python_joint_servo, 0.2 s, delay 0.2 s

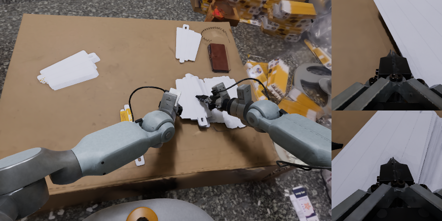R joints -31 34 -31 73 61 -5 -17, 559 -277 42, 63 48 -62, 51 -85 -14, 0. L joints 21 -83 49 -68 -65 15 -34, 550 -179 31, 65 -40 -65, -47 -88 7, 0. Camera 121 35 804, 44 -19 -88, -13 -98 15
right.servo_j([-0.534, 0.597, -0.544, 1.277, 1.062, -0.093, -0.300])
right.gripper.move(0.000)
left.servo_j([0.363, -1.456, 0.857, -1.190, -1.141, 0.253, -0.600])
left.gripper.move(0.000)

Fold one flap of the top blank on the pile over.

right.servo_j([-0.534, 0.598, -0.548, 1.275, 1.061, -0.102, -0.296])
left.servo_j([0.349, -1.486, 0.870, -1.173, -1.160, 0.254, -0.615])
